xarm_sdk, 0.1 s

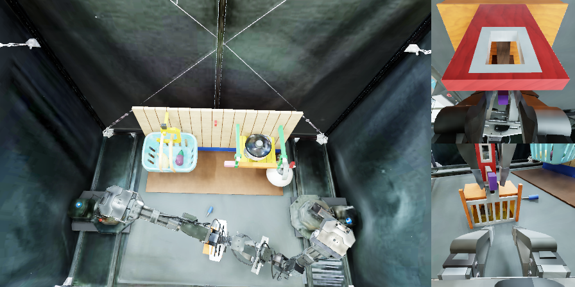R -142 -122 52, 37 89 -26, 92 -39 -1, 26. L -133 -54 104, -6 -41 -91, 99 -17 1, 26. Camera -216 12 1228, 44 -1 -90, 2 -100 2
right.set_servo_cartesian([-141.7, -122.0, 51.6, -178.8, -74.9, 66.1])
right.set_gripper_position(341)
left.set_servo_cartesian([-132.7, -53.6, 104.3, 179.2, 24.2, 79.9])
left.set_gripper_position(342)

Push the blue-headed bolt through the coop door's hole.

right.set_servo_cartesian([-141.6, -122.1, 51.5, -178.7, -74.9, 65.9])
right.set_gripper_position(337)
left.set_servo_cartesian([-133.2, -54.8, 106.4, 179.7, 24.6, 80.4])
left.set_gripper_position(365)
